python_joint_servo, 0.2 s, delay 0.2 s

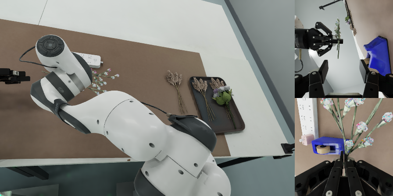R joints 99 34 -55 -98 16 135 127, 468 146 140, 37 6 -93, -92 -11 -37, 4. L joints 15 16 1 -137 -79 83 -98, 463 297 127, 14 -99 1, 32 3 -95, 62. Camera -36 -5 851, 49 -27 -82, -8 -96 27
right.servo_j([1.723, 0.588, -0.952, -1.702, 0.275, 2.348, 2.225])
right.gripper.move(0.004)
left.servo_j([0.266, 0.284, 0.022, -2.388, -1.383, 1.442, -1.714])
left.gripper.move(0.062)

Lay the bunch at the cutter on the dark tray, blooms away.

right.servo_j([1.365, 0.718, -0.742, -1.287, 0.462, 1.858, 2.101])
right.gripper.move(0.000)
left.servo_j([0.284, 0.284, 0.023, -2.377, -1.331, 1.430, -0.693])
